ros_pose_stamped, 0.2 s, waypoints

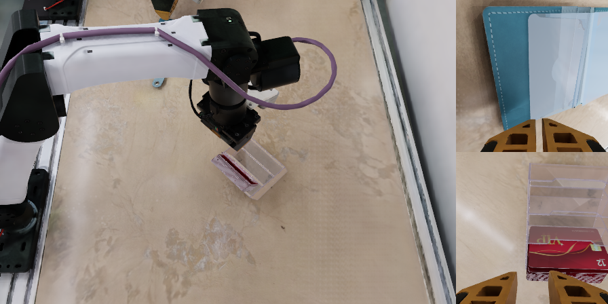R 396 -194 121, 1 -1 -100, 71 -71 2, 20. L 256 185 43, -10 -41 -91, -22 -88 42, 0. Camera 382 -537 753, 2 44 -90, 100 -3 1
right_pose: {position: {x: 0.3957, y: -0.1944, z: 0.1210}, orientation: {x: 0.924, y: 0.381, z: 0.002, w: 0.007}}
right_gripper: {position: 0.0205}
left_pose: {position: {x: 0.2559, y: 0.1855, z: 0.0426}, orientation: {x: 0.969, y: -0.121, z: -0.024, w: 0.215}}
left_gripper: {position: 0.0000}

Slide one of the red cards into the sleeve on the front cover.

right_pose: {position: {x: 0.3887, y: -0.2059, z: 0.1292}, orientation: {x: 0.924, y: 0.383, z: -0.001, w: 0.006}}
right_gripper: {position: 0.0198}
left_pose: {position: {x: 0.2549, y: 0.1862, z: 0.0394}, orientation: {x: 0.969, y: -0.121, z: -0.027, w: 0.213}}
